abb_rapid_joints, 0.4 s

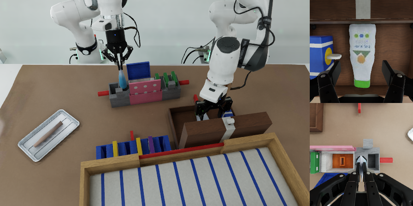R joints 26 -34 12 -155 -7 142 33, 364 -157 205, 37 6 -93, 17 -98 0, 9. L joints -9 7 -14 -121 9 136 -34, 567 222 106, 13 2 -99, 14 -99 0, 74. Camera 1060 -13 860, -60 1 -80, 1 100 0
T_ROB_R: MoveAbsJ [25.9,-34.3,11.5,-154.7,-6.8,141.5,32.8], vmax, fine, tool0;
T_ROB_R: g_MoveTo 8.8;
T_ROB_L: MoveAbsJ [-9.5,7.4,-14.2,-121.0,8.9,136.2,-34.3], vmax, fine, tool0;
T_ROB_L: g_MoveTo 74.2;

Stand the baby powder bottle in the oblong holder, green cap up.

T_ROB_R: MoveAbsJ [26.9,-33.5,9.6,-154.2,-5.2,141.4,30.8], vmax, fine, tool0;
T_ROB_R: g_MoveTo 0.0;
T_ROB_L: MoveAbsJ [-9.6,9.2,-14.0,-121.4,9.8,138.2,-35.1], vmax, fine, tool0;
T_ROB_L: g_MoveTo 73.9;
